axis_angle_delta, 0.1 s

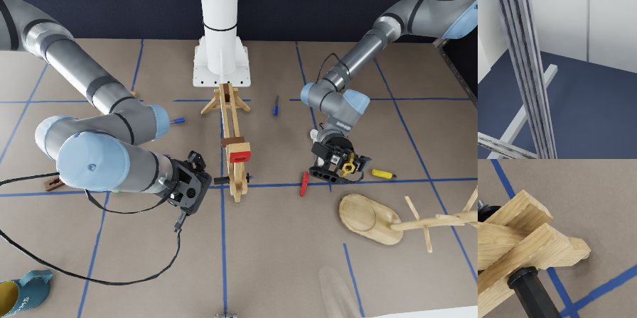R 630 -64 171, -19 36 -91, 81 -47 -36, 34. L 665 252 339, 62 -36 70, 43 90 9, 20. Camera 807 5 703, -41 7 -91, 6 100 5

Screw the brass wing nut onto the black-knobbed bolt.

right position: 0.0 0.0 0.0; gripper: 3.4
left position: -0.2 -1.8 -0.6; rotation: 0.89 -0.32 -0.31 5.2; gripper: 0.0
